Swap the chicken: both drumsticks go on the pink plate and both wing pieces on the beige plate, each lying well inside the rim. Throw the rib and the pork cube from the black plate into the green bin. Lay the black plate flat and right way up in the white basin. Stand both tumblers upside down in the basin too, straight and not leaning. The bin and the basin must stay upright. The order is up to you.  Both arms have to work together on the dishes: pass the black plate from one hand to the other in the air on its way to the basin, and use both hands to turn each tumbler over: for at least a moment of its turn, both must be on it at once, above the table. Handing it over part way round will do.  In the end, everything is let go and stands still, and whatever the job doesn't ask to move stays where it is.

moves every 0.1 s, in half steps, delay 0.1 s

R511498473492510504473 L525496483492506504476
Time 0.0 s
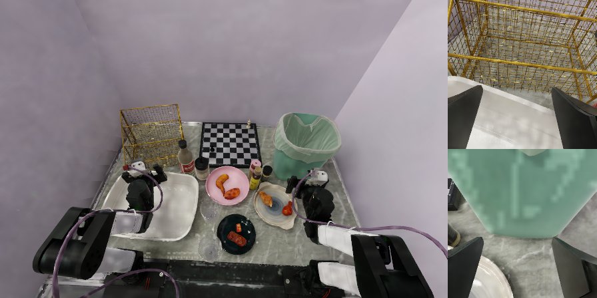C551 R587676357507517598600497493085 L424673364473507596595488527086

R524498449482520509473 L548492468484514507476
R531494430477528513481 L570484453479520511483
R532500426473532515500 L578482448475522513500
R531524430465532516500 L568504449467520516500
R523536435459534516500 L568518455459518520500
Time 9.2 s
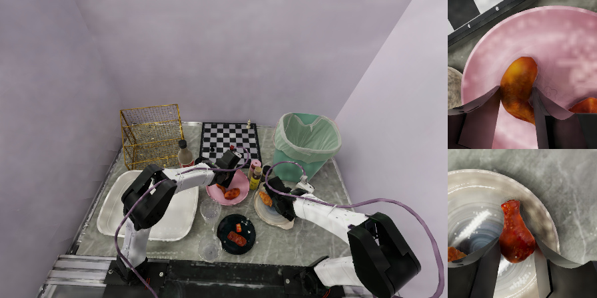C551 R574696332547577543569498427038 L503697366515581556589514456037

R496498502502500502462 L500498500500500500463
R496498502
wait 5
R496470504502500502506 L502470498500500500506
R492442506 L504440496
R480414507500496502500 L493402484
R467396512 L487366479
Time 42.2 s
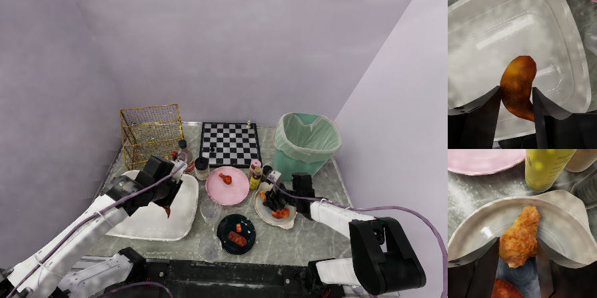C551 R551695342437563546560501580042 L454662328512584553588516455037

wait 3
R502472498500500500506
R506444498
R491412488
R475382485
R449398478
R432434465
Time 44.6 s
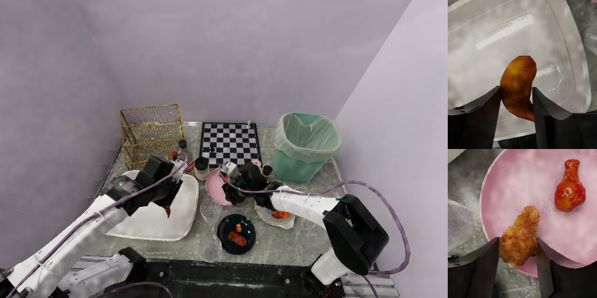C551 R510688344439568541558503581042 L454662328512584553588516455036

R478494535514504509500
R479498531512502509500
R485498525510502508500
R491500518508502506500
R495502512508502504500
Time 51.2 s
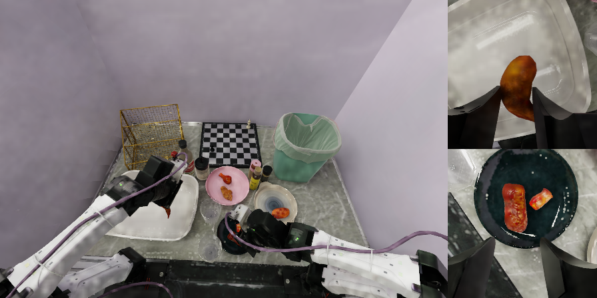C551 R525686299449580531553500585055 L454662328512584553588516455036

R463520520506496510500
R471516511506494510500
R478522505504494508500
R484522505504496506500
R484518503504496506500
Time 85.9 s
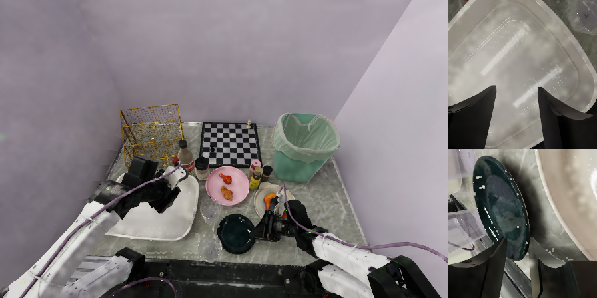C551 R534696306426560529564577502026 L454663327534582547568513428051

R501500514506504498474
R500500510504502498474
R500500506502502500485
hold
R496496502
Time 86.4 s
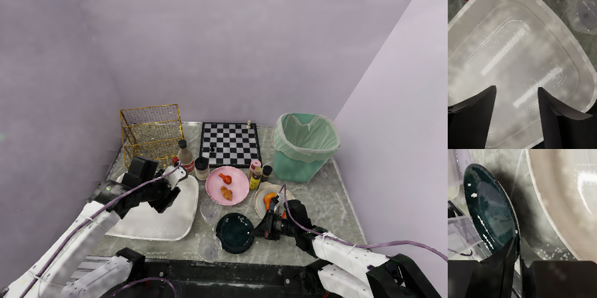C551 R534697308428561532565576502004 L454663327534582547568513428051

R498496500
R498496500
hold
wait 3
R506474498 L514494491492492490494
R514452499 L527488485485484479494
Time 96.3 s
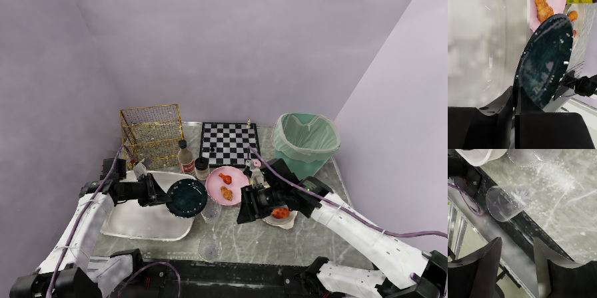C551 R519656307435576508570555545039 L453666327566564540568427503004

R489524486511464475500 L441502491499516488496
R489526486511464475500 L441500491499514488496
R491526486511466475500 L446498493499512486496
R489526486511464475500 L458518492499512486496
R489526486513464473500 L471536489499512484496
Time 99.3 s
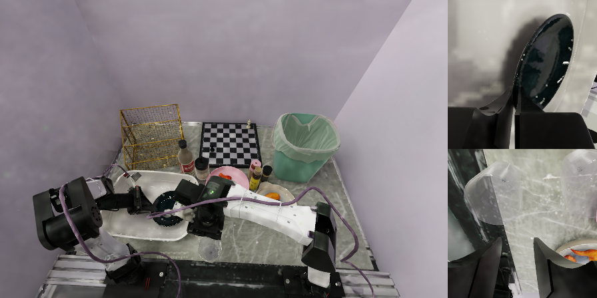C551 R497667298485599496513506599039 L434696329573560534564423499004

R512510497500498492500
R508510498500498494500
R504506498
R502504498
R502504498
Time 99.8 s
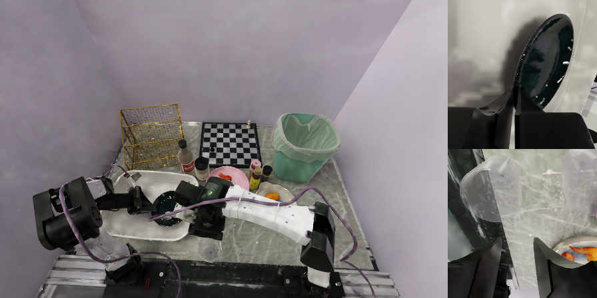C551 R499667298488599496511505599039 L434696329573560534564423499004

R502504498
R502502498
R502504498
R502502498
R502502500
hold
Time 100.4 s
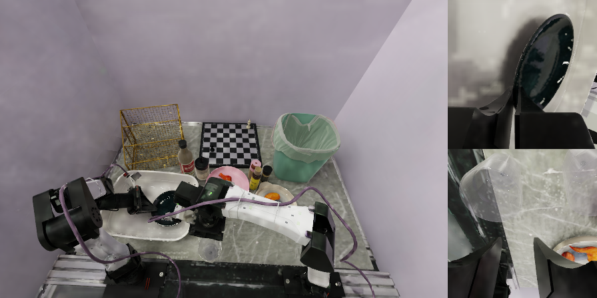C551 R499668298489599496511505599039 L434696329572560534564423499004

hold
R486516503 L498502500500500500520
R470530503 L498502500500500500520
R460546506 L480490501500500500518
R456554506 L462478502
R462550508502502506500 L454456502
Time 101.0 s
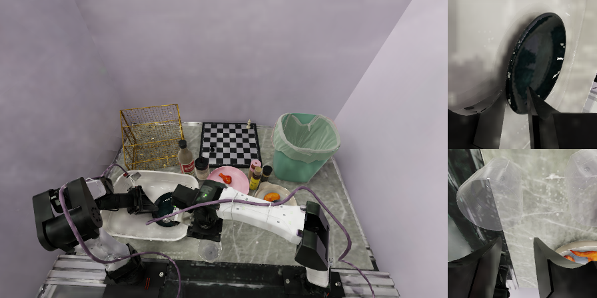C551 R497673298492600495510506599039 L433696329572560534564423499023

R474542507502504508500 L456446502
R482534505502504508500 L476452491494504498500
R482528505502504506500 L489456485492504496500
R482522507502504508500 L493462484492504498500
R482518507502504508500 L491464488
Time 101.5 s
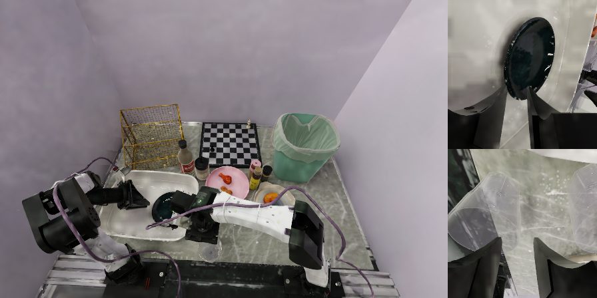C551 R495681298492600495510506599039 L427687331572559536564423498023

R486518505500504506500 L490466492
R486512505500504504500 L490474494
R486506505500504504500 L490478494
R488506503 L490480494
R490502502500504504500 L488478495
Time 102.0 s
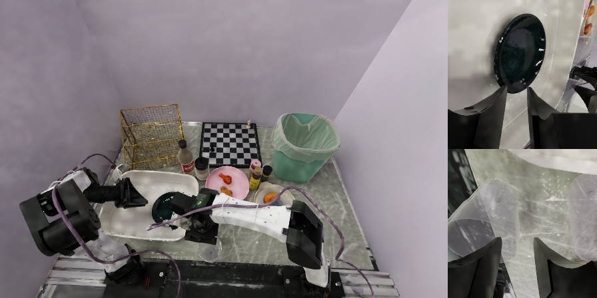C551 R494683298491599495510506599039 L427682330573559535563422498023

R490500502500504504500 L486478497
R490500502500504504500 L486482497
R490500502500504504500 L488488497
R492500502 L490494494
R494500502 L490496494
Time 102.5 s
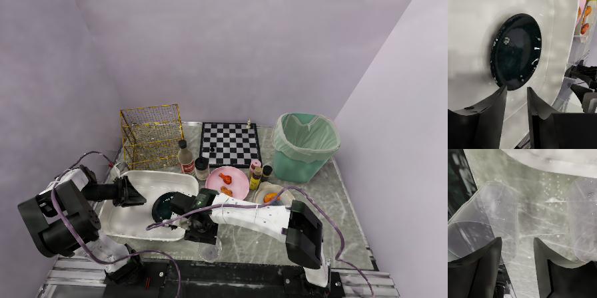C551 R494683299490599495510506599039 L426679330573558535563422499023

R496500502 L490496496
R498500500500502502461 L490498496
R500500500500500500461 L494500496
R500500500500500500475 L496504496
R502500500500500500496 L498502498
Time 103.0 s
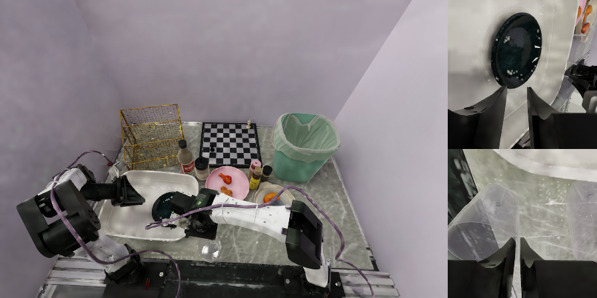C551 R493683299489599496511506599005 L425679330573559534564423498023

R502500502500500500495
R502500500500500500495
hold
hold
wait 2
R508472502 L524482503510506494540
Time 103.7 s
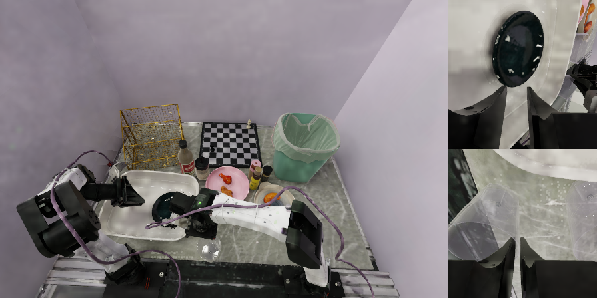C551 R493683299489599495511506599005 L425679329572560534564423499023

R514444501 L548462504519512487540
R522414501 L578438506531518480540
R526384503 L604420507539524472524
R528376505504500510495 L618412506542526464519
R532378504505498516495 L622412504540526460508
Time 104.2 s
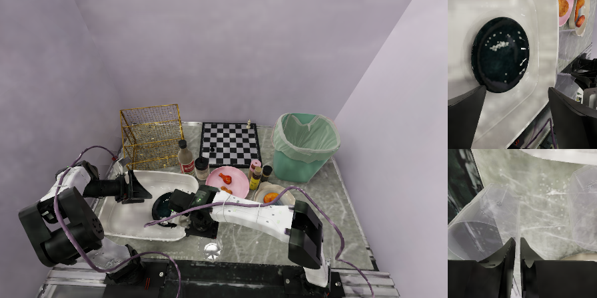C551 R494677298491599495512506599005 L433671331577554535562424482081

R538392506507498528495 L614420499536524458500
R534406508508498536495 L606426495532522458500
R526428509508498538495 L586438496528516463500
R516438507508496542495 L580440492526516465500
R502442510510494546495 L578440488526516465500
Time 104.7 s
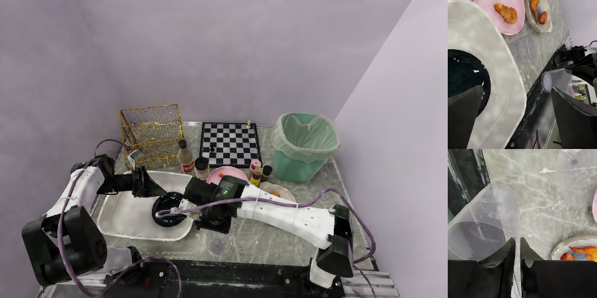C551 R501663299478598499513504599005 L451657330589534531545423456085

R498448510510494544495 L572444489524516467500
R497440514510494550495 L571444481524518467500
R495434516513494553495 L571440479526520467500
R493438514510494550495 L565446479523520469500
R493434514512494551495 L565440473527522469500
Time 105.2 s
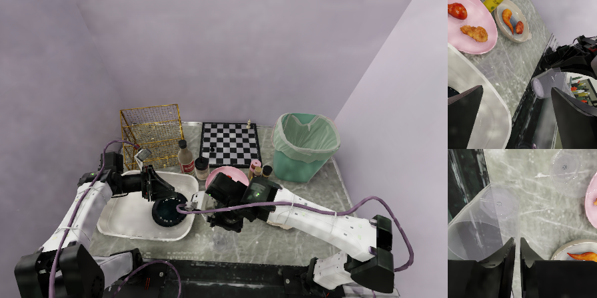C551 R506658300459591503513503599005 L464648327594518527531427439085

R489432513515492553495 L561434471527524469500
R493440512512492549495 L559440469525526473500
R493434514514492551495 L568434451531530472500
R491428514515492553495 L577422430539532472500
R491432514516492551495 L578418418541532472500
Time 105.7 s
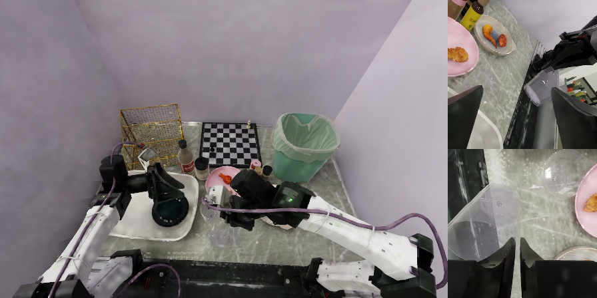C551 R509653301440580507514502599005 L471642325597504523519430431085

R493428512517492553495 L584412406547534470500
R491424512519490553495 L587408400548532468500
R491426512516490551495 L580414406546528468500
R495420514519490557495 L578424420544522466500
R499416514521490561495 L570440447539514468500
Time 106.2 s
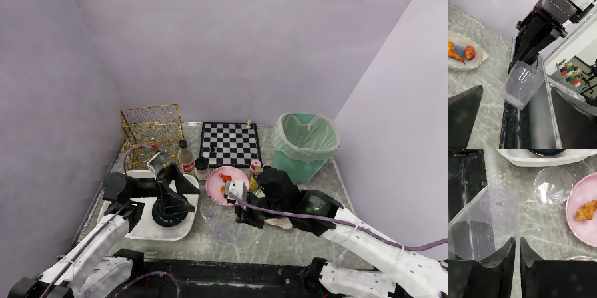C551 R513647303424564511515502599005 L485630311600490499494447415085

R505410514523490567495 L565466473529508473500
R505400512525490571495 L562482491521504475500
R504394510527490571495 L541490512515496481500
R504396508525488571495 L525492519509492486500
R498406502523488555495 L511488517507490488500
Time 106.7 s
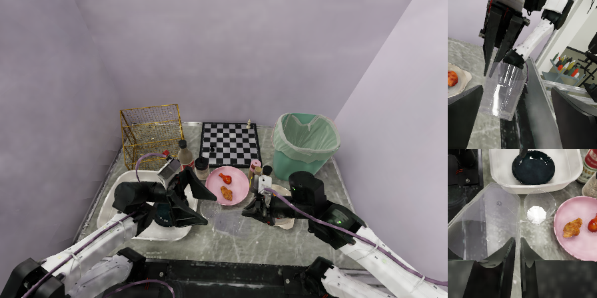C551 R518640307408536517518500598005 L496625303597481486479461410085

R498410500522488551495 L509490514506492490500
R500414498522488545495 L509492512504492492500
R506422498520490543495 L509494512504494492500
R508426500520492537495 L506496510502494494500
R506428496520492533495 L504498506
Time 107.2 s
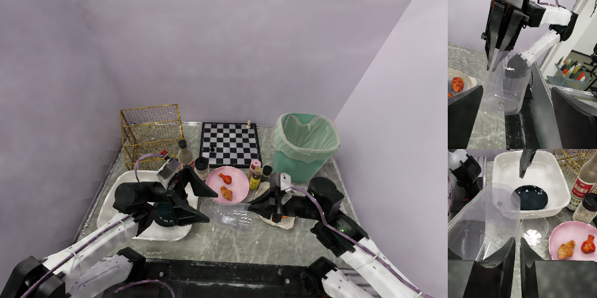C551 R520634308402512517517499598005 L497624305597478488481464409085

R504432494520492531495
R508436496519494529495
R510438500517496527495 L500504498
R510440500517496525495 L498504498
R508446496517498519495 L498504496
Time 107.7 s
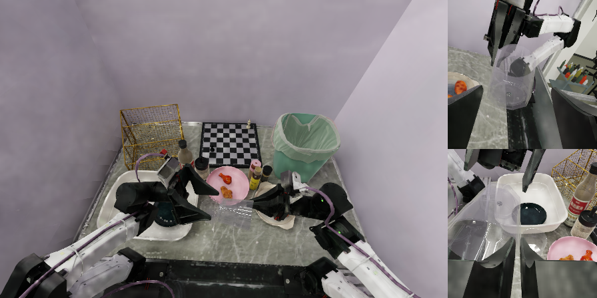C551 R521629309401498515515498599005 L497623306597476490482465408085

R504454494515498515495 L498504496
R502460494514498509495 L498506496
R504466496512498507495 L498506496
R504472498510500506495 L498504498
R504472498510500506495 L498504498
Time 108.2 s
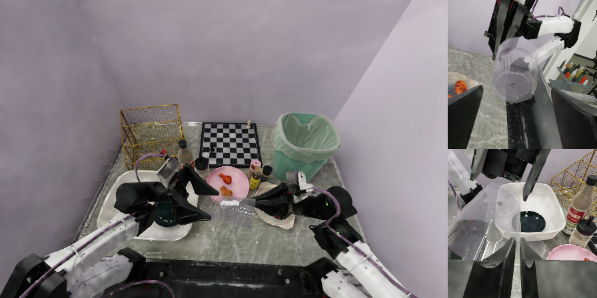C551 R522626308401492514514497599005 L497624306597476490482465408085

R502476500508502506495
R502480500508502504495
R502484502
R500490502
R500492502
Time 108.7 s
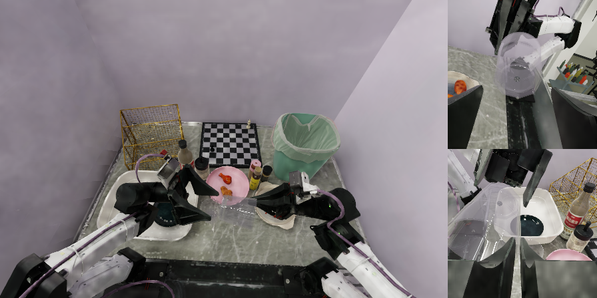C551 R522624308401490513514493599005 L497624306597476490482465408085

R500492502
R500492502
R500492502
R500496502
hold
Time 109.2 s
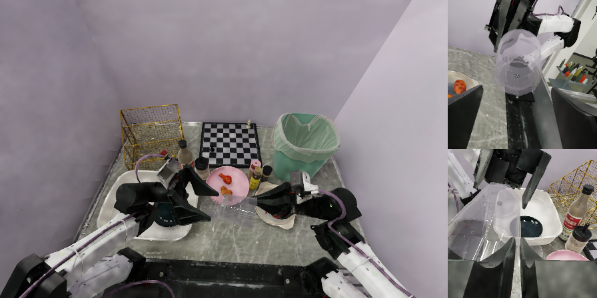C551 R522623308401489513514493599005 L497624305597476490482465408085

R500502504
R500504504
R500502502
hold
hold
hold
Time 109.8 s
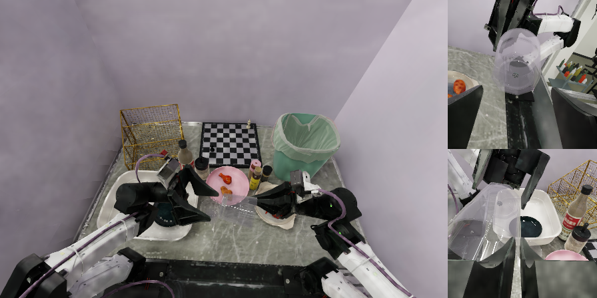C551 R522623308402489514515493599005 L497624305597476489481465408085

hold
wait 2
L518502499
L534504498
L546504498
L548500504
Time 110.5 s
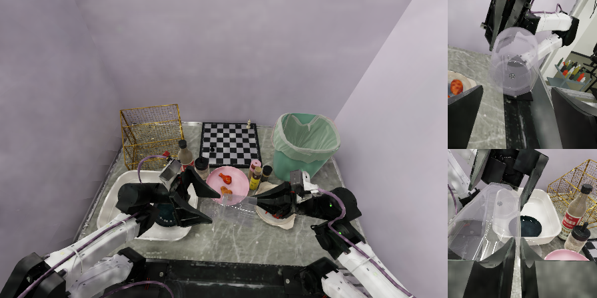C551 R522623308402489514515493599005 L499625303596477487479465409085

L545496514500492500500
L537492520502490498500
L533488522502490498500
L529486519504492498500
L529484517504494498500
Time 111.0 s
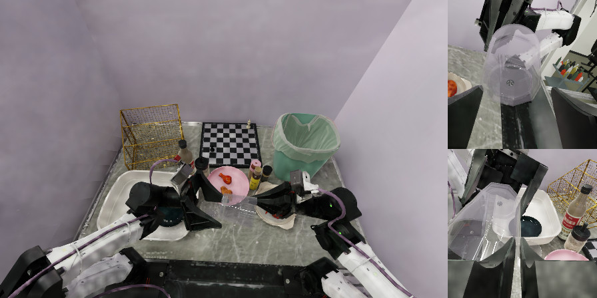C551 R522623308402489514515493599005 L505627302597478487479463410085

L529482513504494496500
L531482513504494496500
L525482513504494496500
L519480515506494498500
L513480515506494498500
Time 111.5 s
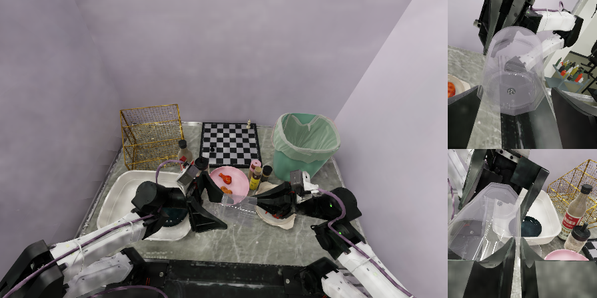C551 R522623308402489514515493599005 L508627301597478487479462410085

L513482513506494498500
L511482512506494496500
L511482512506496496500
L508484510504496496500
L506490508
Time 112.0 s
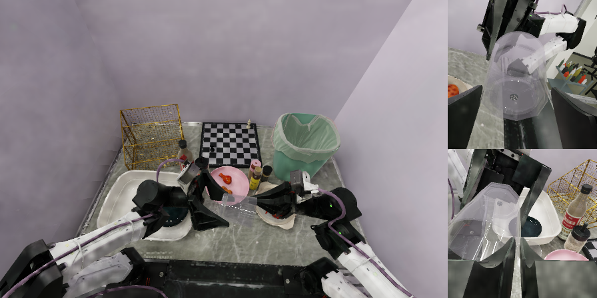C551 R522623308402489514515493599005 L509626303597477489481464409085

L502496502
hold
hold
hold
L500500498500502500460
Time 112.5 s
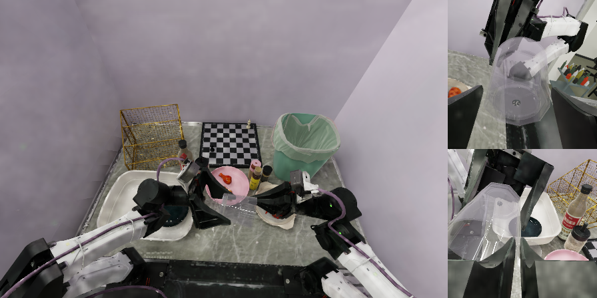C551 R522623308402489514515493599005 L510625304597476490482465408085

L500500498500502500460
L500500500500502500460
L500500500500500500460
L500500500500500500460
L500500500500500502460
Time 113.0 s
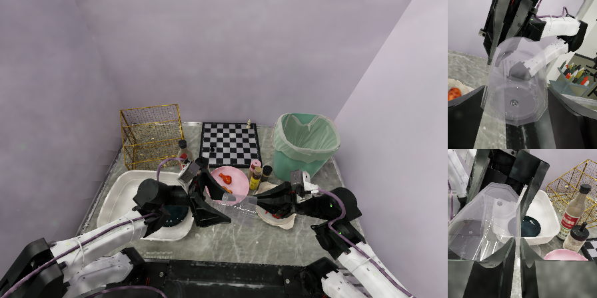C551 R522623309402489515516492598005 L510625303597476490482465408072

hold
hold
R500502500498498500535
R500502500498498500535
R500502500498498500530
R500504498 L498496498
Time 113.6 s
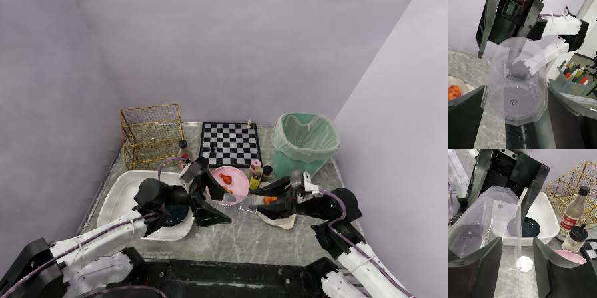C551 R522622308402489515516491598038 L510626304597478490482463409072

R500506498 L498492498
R500506498 L498492498
R500506500 L498492498
R524506495 L498492498
R550506490 L498492498
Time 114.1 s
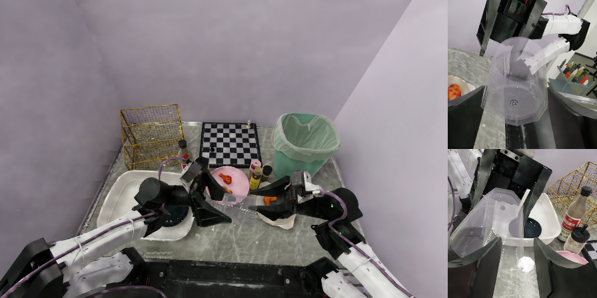C551 R523622308402489514514492599039 L510626304597478490482463409072

R562526489495500486500 L472494507504498500490
R557550479493496472500 L449498518504496502490
R529574481484490461500 L436510537507490514490
R509580488482490453500 L434528553507486526490
R500576494480492459500 L456540542499490528490
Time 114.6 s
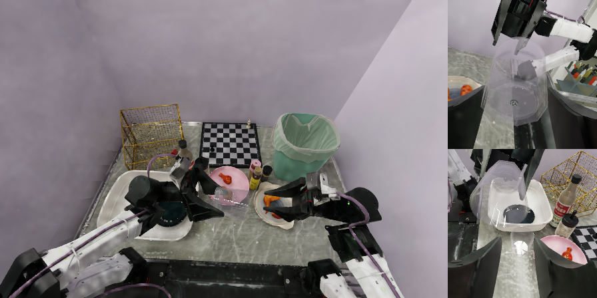C551 R533622308402498517518488598039 L503624308598479494488469406072

R484588505478494457500 L460550548500488534490
R471592513478498453500 L456562552498486538490
R471576513484500459500 L458558548496486534490
R471568521490502454500 L450560546496486536490
R473566525492504452500 L448568545496486538490
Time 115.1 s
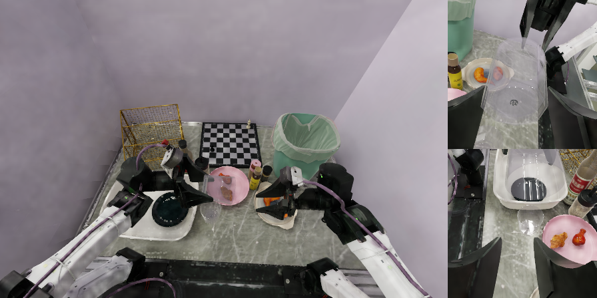C551 R527632310403522512511496599039 L495627320600495506505474403072

R475552521496502458500 L452562536496488534490
R473550521496502458500 L446568535494492538490
R473556523496504454500 L442580533490494543490
R477548519496502460500 L447574529488496537490
R473550521496500458500 L439578521488496539490
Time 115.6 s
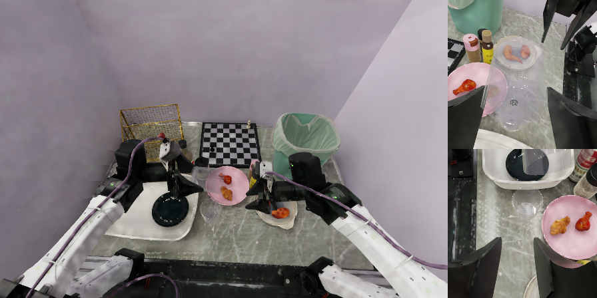C551 R520640316411545510511499599039 L485632330597515518520483404072

R477554523494500454500 L435582517488496541490
R479546517496500460500 L441568515490496537490
R477550517494498456500 L435570515490494537490
R479554515494498454500 L430572509490494539490
R481544513496496458500 L436560507490494533490
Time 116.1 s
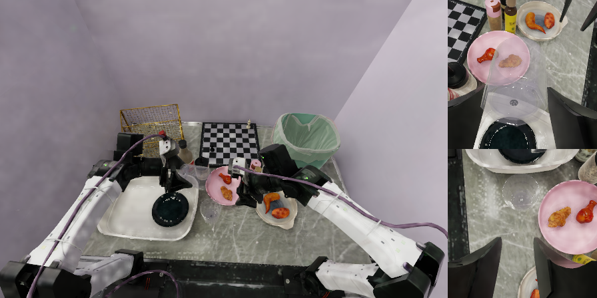C551 R513647321424564509512501599039 L474640337590536524529490405072

R479550513494496456500 L430560507490498537490
R483556511492496452500 L428562503488502539490
R486544509494496460500 L438554499486502533490
R484552509492496456500 L432558495484504535490
R488556507492496452500 L428558491482504537490
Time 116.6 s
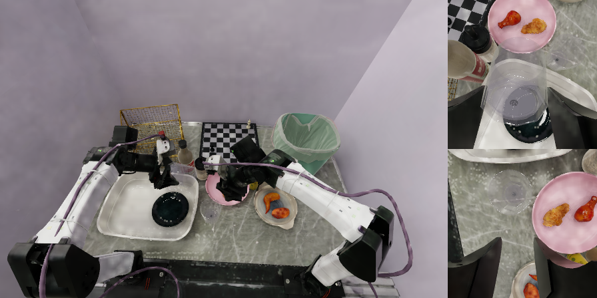C551 R505655327440580506513502599039 L461648343578556528534500406072

R488542505492496458500 L437548491483504531490
R486548503490494454500 L431550489482504533490
R492552500488496451500 L427554483482504537490
R494542498490496456500 L437546483481504531490
R498544494490496458500 L429548481480504533490
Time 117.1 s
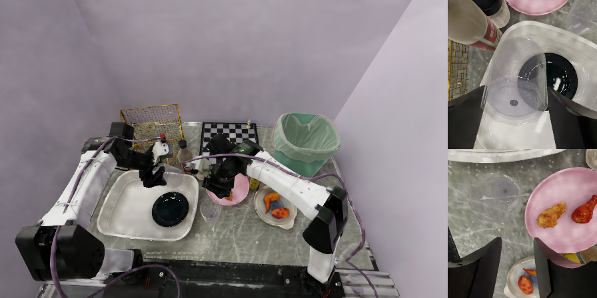C551 R498662333458591503512502599039 L448654346563573526532507405072

R507542486488496457500 L423550480478508535490
R509526486488498465500 L435542479479506527490
R513520481491498474500 L431544475475510529490
R527516471489498479500 L433542471473514529490
R527506471491498484500 L441536471473512525490
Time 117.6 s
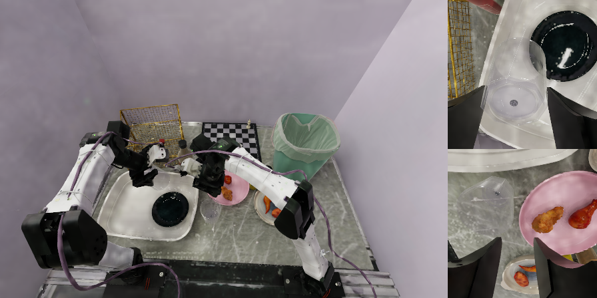C551 R494668336473596500512503599039 L436659347547586522527510404072

R519504475493498488500 L444538469473512523490
R515504477496496490500 L452534462473510519490
R511504481496496492500 L456530464475510517490
R507504486498498494500 L460528464475508513490
R506502490 L470524465476506509490
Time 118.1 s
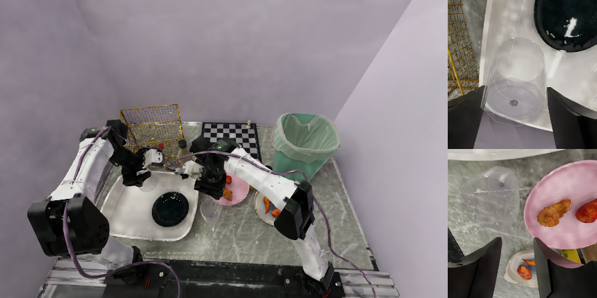C551 R497668333477597498512505599039 L425663348533593515518509402072

R504502496 L478522465476504507490
L482520465478502505490
L482522465478502503490
L482522465478502503490
L480524467476502503490
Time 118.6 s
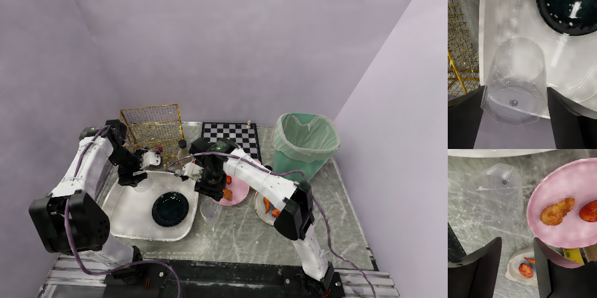C551 R497668332479598497512506599039 L421664348526596512514509401072

L486522467478500501490
L492518466478500499490
R498496502 L498516466480498497490
R498496502 L500516466480498495490
R498496502 L502516466480498495490
